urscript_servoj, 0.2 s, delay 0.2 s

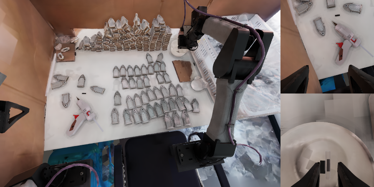R joints -9 143 121 -42 -2 -4, 577 -368 46, 42 -4 -91, -8 -100 0, 22. L joints 16 57 66 -77 12 28, 197 300 243, 40 -10 -91, -25 -97 0, 50. Camera 72 -1 548, 40 -12 -91, -15 -99 6
servoj([-0.1640, 2.5036, 2.1078, -0.7400, -0.0301, -0.0740]) # right
rq_move(194) # right
servoj([0.2723, 0.9870, 1.1455, -1.3508, 0.2081, 0.4834]) # left
rq_move(112) # left

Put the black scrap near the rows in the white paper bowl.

servoj([-0.1648, 2.4329, 2.1304, -0.8447, -0.0269, -0.0670]) # right
rq_move(191) # right
